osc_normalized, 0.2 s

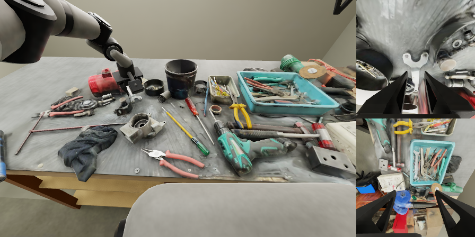R 457 -352 313, 1 0 -100, 100 0 1, 90. L 556 258 25, 10 6 -99, -52 85 0, 38. Base. Camera 62 61 364, 70 0 -71, 0 -100 0

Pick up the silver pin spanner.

[0.000, 0.000, 0.000, 0.000, 0.000, 0.000, -0.99, 0.000, -0.006, -0.045, -0.003, 0.005, -0.002, 0.17, 0.000, 0.000, 0.000]
